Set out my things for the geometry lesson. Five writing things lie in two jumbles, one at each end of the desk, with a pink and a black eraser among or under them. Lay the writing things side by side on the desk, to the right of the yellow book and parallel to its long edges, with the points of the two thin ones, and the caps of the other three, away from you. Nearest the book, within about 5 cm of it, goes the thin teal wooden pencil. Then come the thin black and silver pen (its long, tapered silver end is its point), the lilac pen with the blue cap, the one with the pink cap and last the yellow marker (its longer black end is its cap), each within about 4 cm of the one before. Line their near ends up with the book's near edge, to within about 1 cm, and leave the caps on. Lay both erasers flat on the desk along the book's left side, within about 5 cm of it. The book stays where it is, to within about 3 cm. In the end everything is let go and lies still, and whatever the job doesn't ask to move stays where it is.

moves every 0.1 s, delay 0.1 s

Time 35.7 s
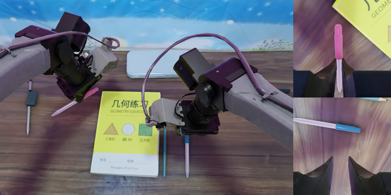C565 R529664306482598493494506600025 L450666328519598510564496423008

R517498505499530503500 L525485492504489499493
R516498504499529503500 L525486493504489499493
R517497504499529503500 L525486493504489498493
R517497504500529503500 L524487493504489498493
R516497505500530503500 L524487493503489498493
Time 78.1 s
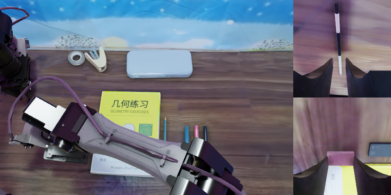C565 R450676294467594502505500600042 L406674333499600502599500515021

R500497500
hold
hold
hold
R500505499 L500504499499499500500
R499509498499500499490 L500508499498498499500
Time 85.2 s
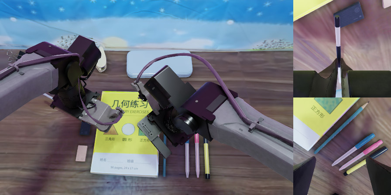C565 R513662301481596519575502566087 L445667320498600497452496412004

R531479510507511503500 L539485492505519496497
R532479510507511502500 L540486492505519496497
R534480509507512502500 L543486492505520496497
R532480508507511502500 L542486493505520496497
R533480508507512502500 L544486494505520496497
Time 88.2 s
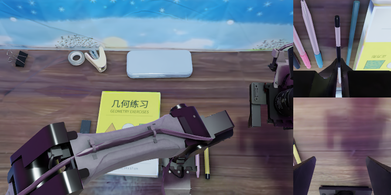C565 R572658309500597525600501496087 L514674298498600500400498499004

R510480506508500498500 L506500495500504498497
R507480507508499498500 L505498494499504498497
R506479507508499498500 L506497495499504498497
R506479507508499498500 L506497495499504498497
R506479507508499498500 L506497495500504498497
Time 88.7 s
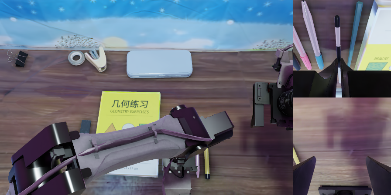C565 R574657309500597525600501494087 L514675298499600500400499499004

R505481506508499498500 L506497495499504498497
R504486504506499499500 L504497496499503498497
R503493502503500499500 L502497498
R502498500 L501497499
L500497500
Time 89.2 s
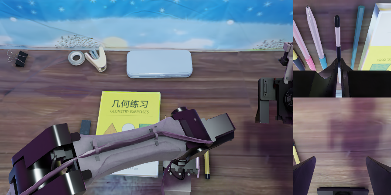C565 R575652311501595531600501496087 L515675296500600499400500503004

L500497500
L500496501
L501496501
L501496501
L501496501
L501496501
L501496501
L502500500500499499497
L502504499499499500497
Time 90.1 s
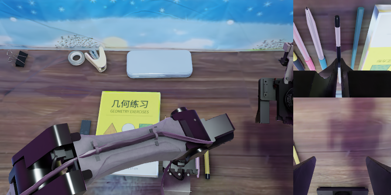C565 R575652311501595531600500495087 L515676296500600499400500503004

L502507498498499500497
L502509498
L502510499
L500513499498500502497
L500515499498500503497
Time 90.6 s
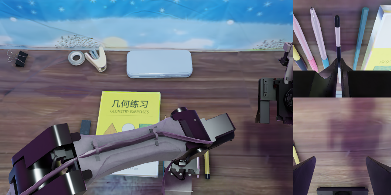C565 R575652311501595531600500495087 L517676296502600498400502503004

L499517499498500503497
L499518500498499503497
L499518499498499504497
L497518499497499504497
L497518499498500504497
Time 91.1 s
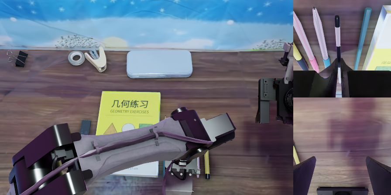C565 R575652311501595531600500495087 L517676296503600498400503503004

L498516499498500504497
L498516499498500504497
L498513500498499503497
L500505501
L502501500
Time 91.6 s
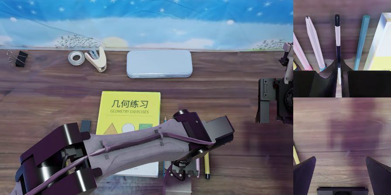C565 R575652311501595531600500495087 L516680296499600496400500503004

L503501500
hold
hold
hold
hold
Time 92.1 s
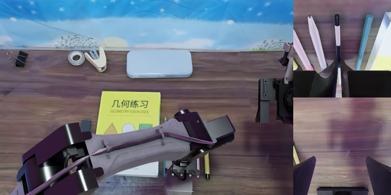C565 R575652311501595531600500495087 L517680296500600496400500503004

L500500500500500500514
L500500500500500500513
L500500500500500500510
hold
hold
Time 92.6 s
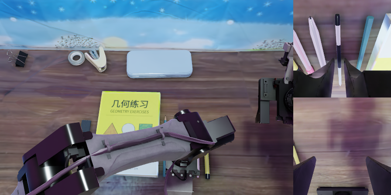C565 R575652311501595531600500495087 L517681296500600496400500503016

hold
L504485503502500497500
L509471505503500495500
L508460504503500495500
L506454504503500495500
L502449502503500496500
L502443502503500495500
L504451503503476494500
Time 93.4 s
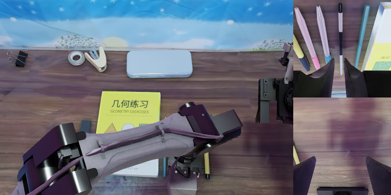C565 R575652311501595531600500495087 L518672296498600495400499503016

L505462504502453494500
L502475502500434496540
L498488499498425499540
L484501499496437501540
L471503500496451501532
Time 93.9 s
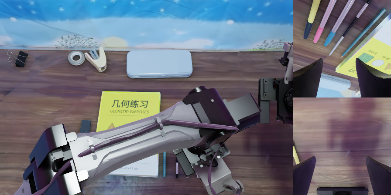C565 R575652311501595531600500495087 L520660298506600498415504447059

L461498502497462499524
L454489507498466497509
L454477510500468494500
L456473509501470493500
L456478506500471494500
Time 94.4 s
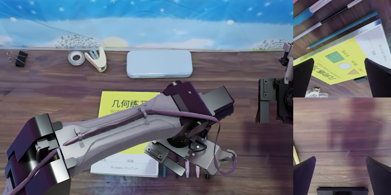C565 R575652311501595531600500495087 L507665299504600496446499416086

L455483505500471495500
L454486505500472495500
L454486506500472495500
L455485506501472495500
L456486506501472494500
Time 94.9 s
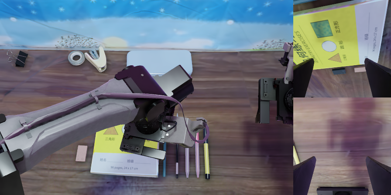C565 R575652311501595531600500495087 L490661302509600497479499402086

L456487505502472495500
L455488505502472495500
L456488505502473495500
L456489505502473495500
L456489504503473495500
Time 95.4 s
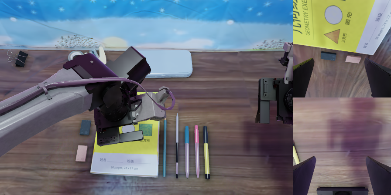C565 R575652311501595531600500495087 L471659306514599502519500402086

L456490504503473496500
L456490504503473496500
L456491504503473496500
L456492504503473496500
L457492503504474496500
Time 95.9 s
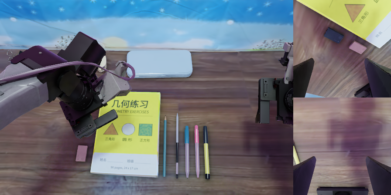C565 R575652311501595531600500495087 L454657310516598510552500415086

L457493503504474497500
L457493502504474497500
L457493503504474497500
L457493503504474497500
L457493503505474498500
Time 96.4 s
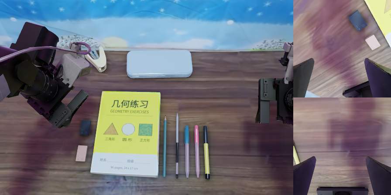C565 R575652311501595531600500495087 L438655313515597517577499436086

L457494502505474498500
L458493501505474499500
L460494501504476499500
L472495499504483500500
L475494499504485500500
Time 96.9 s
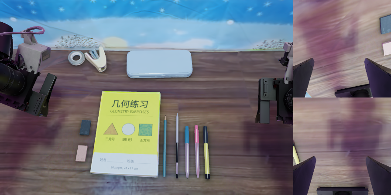C565 R575652311501595531600500495087 L422654317511596525594498466086

L477494499504486501500
L476494500504486501500
L479493500504487501500
L484493499504491502500
L486493500504492502500
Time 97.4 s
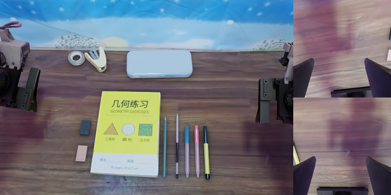C565 R575652311501595531600500495087 L414654318508596528599497484086

L486493501504493502500
L485493500504492502500
L485493501504492503500
L485493501503492503500
L485493501503493503500
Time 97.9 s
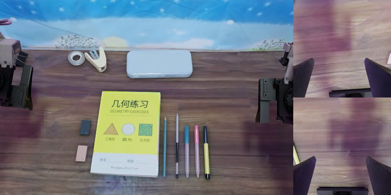C565 R575652311501595531600500495087 L411654319506595529600497491086

L487493501503494503500
L490493501503496503500
L492493502503497503500
L492492502503497503500
L492493502503497503500
L492493502503497504500
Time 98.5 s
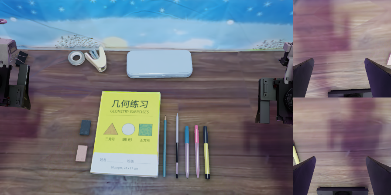C565 R575652311501595531600500495087 L409653318505595530600496494086

L493493502503498503500
L495493501503499503500
L496494501503499502500
L498495500
L499497500
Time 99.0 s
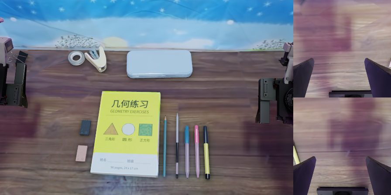C565 R575652311501595531600500495087 L407652319502595532600499496086

hold
hold
hold
hold
hold
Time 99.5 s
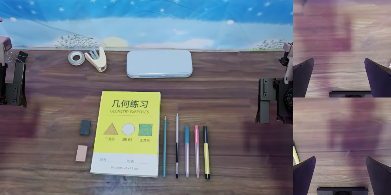C565 R575652311501595531600500495087 L407652319502594533600499496086

hold
hold
hold
hold
hold
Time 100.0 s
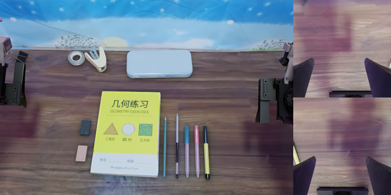C565 R575652311501595531600500495087 L407652319502594533600499496086

hold
hold
hold
